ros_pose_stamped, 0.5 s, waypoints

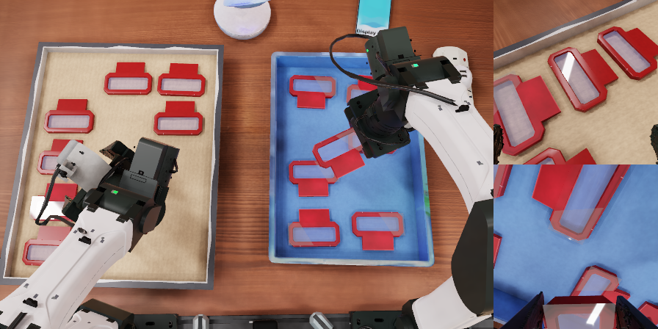R 330 -177 103, 8 11 -99, -92 -38 -11, 45. L 259 294 115, 44 67 -60, 83 -56 -1, 91. Camera 35 22 888, 30 0 -95, -1 -100 -1
right_pose: {position: {x: 0.3303, y: -0.1771, z: 0.1026}, orientation: {x: -0.832, y: 0.551, z: -0.002, w: 0.067}}
right_gripper: {position: 0.0453}
left_pose: {position: {x: 0.2594, y: 0.2940, z: 0.1146}, orientation: {x: -0.789, y: -0.420, z: -0.394, w: 0.213}}
left_gripper: {position: 0.0909}

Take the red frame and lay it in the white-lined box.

right_pose: {position: {x: 0.3833, y: -0.0559, z: 0.1353}, orientation: {x: -0.901, y: 0.416, z: -0.018, w: 0.119}}
right_gripper: {position: 0.0305}
left_pose: {position: {x: 0.2810, y: 0.1739, z: 0.1415}, orientation: {x: -0.868, y: -0.140, z: -0.446, w: 0.168}}
left_gripper: {position: 0.0912}
